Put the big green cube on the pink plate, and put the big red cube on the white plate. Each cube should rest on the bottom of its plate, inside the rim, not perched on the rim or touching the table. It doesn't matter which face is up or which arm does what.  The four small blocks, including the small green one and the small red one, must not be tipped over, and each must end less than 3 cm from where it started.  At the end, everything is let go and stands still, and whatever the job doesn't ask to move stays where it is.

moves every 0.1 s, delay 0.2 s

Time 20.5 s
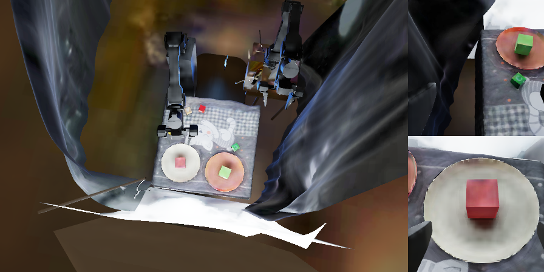C579 R467828300502570429400501498086 L573788333490562422401500512085

hold
hold
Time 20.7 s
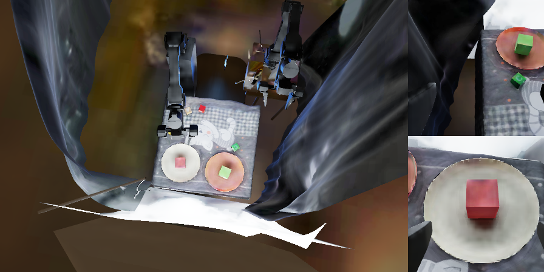C579 R467828300502570429400501498086 L573788333490562422401500512085

done
